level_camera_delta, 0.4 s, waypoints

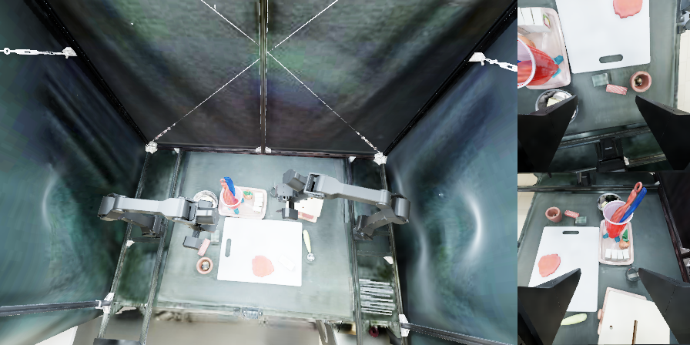R 65 1037 333, -58 82 3, 6 1 100, 85. L -235 1073 225, 14 99 -8, -22 -4 -97, 86. Camera 1245, -2 92 40, 100 2 0

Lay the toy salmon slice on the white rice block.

R500500500500500500501 L498542488497559504500
